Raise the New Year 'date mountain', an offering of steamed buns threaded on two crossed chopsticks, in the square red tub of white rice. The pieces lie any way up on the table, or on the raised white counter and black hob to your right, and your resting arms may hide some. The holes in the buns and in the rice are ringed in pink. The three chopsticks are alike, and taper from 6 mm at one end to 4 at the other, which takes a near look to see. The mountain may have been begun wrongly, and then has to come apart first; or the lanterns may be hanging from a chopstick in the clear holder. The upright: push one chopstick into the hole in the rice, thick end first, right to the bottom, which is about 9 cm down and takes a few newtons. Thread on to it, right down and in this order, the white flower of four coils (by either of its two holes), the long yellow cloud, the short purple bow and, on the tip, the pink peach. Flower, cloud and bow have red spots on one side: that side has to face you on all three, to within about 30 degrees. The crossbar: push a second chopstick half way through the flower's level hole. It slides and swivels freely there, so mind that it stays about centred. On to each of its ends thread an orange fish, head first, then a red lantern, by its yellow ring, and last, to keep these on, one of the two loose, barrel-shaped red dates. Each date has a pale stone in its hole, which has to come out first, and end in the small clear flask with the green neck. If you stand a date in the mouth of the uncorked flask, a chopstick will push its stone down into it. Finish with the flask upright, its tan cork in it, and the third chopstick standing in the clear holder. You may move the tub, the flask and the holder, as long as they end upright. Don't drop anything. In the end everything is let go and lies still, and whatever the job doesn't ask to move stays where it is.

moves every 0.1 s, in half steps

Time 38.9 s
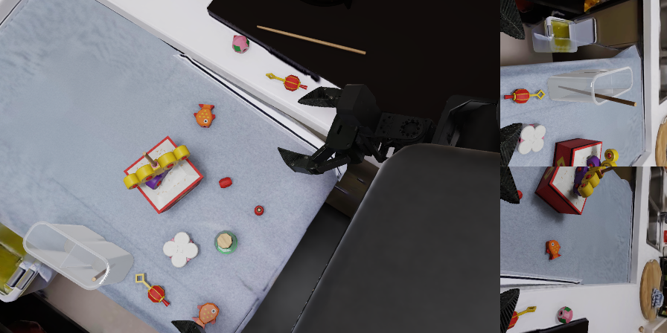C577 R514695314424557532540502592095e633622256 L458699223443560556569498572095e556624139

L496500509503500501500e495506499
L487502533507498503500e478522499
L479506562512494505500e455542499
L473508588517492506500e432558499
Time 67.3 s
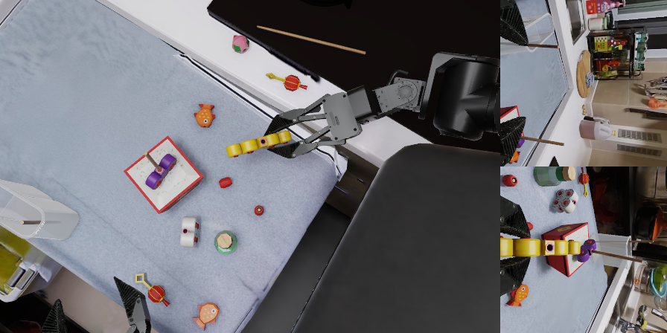C577 R511706307413545480471486595022e631629289 L441670248465517592593500536084e520633128

R539614507489504453490
R522586506492504463490
R509564504494502474490
R501548502497500488490
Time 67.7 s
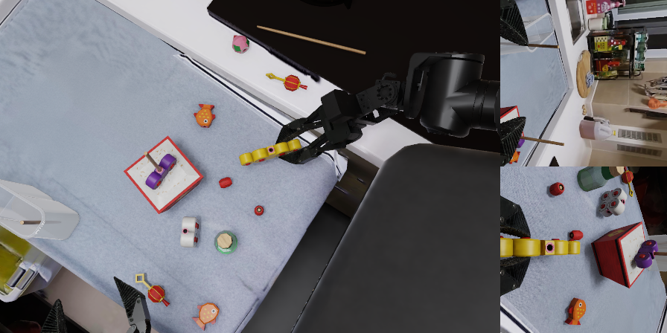C577 R516724308426564479472499596022e628631293 L441670248465517592593500536084e520633128

R497542502
R498532501
R497520499
R497510502
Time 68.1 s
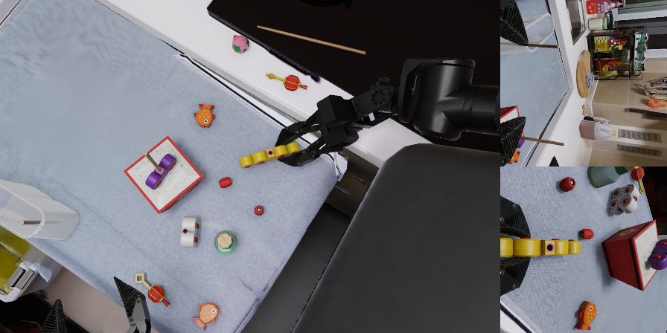C577 R516729308427565479472499596022e625634293 L441670248465517592593500536084e520633128

R497508499
R498508501
R497508499
R498506501
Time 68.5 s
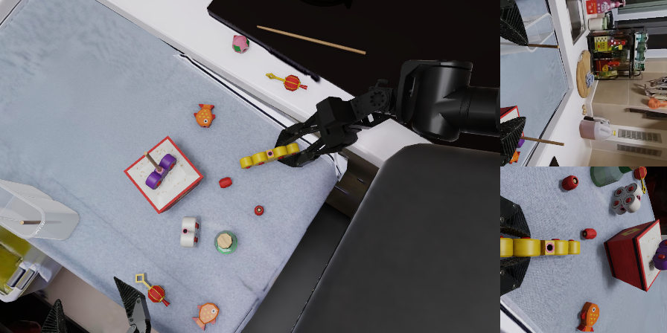C577 R516731308427565479472499596022e625635293 L441670248465517592593500536084e520633128

hold
hold
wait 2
R497500499500500500514
R500500500500500500514
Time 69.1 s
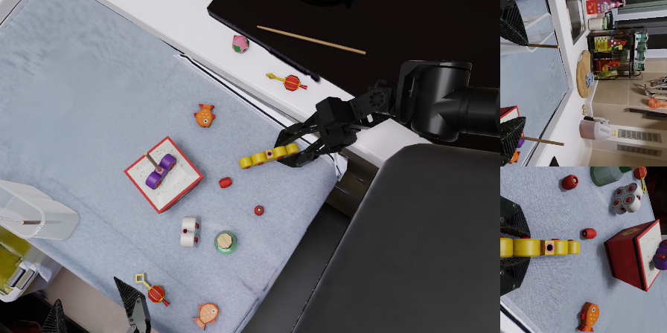C577 R516731308427564479472499596026e624635293 L441670248465517592593500536084e520633128

R500500500500500500512
R500500500500500500506
hold
hold
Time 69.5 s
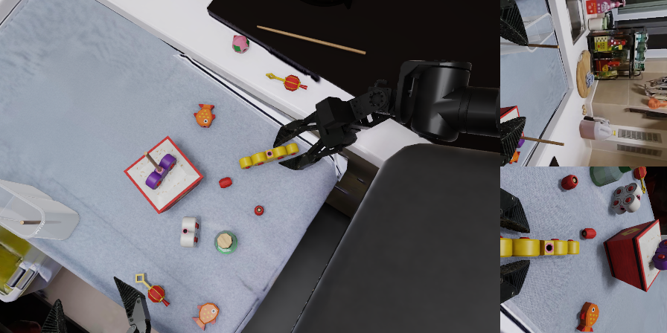C577 R516731308427564479472499596035e625635293 L441670248465517592593500536084e520633128

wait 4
R511492503
R519484505
R532472511
R541466510
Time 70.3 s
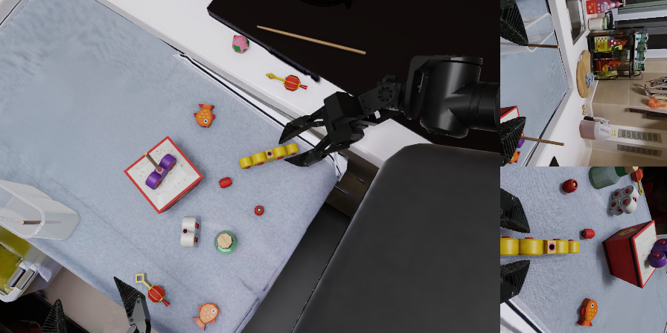C577 R520727309426564479472499596035e627632294 L441670248465517592593500536084e520633128

R523468507501496497500
R500474500501490497500
R459466497503482498500
R432466496504476495500
